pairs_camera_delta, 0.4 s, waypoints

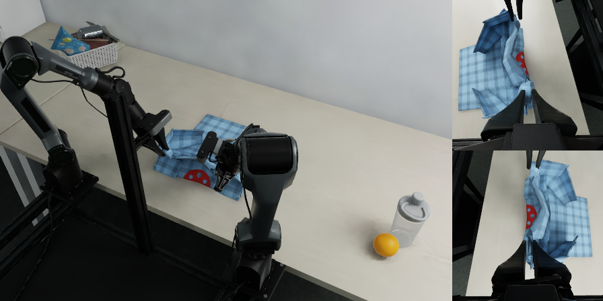R -14 58 1204, -34 36 87, 39 -79 48, 12. L -181 1 1271, 51 72 46, -57 69 -45, 12. Camera 955, 0 -74 -67

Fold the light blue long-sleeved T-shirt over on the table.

R: position x=-4 y=+20 z=+0 rotation rx=-3.4 ry=-1.2 rz=-0.6 grip=-12 | L: position x=-6 y=+15 z=-1 rotation rx=-2.4 ry=-0.3 rz=+2.5 grip=-12
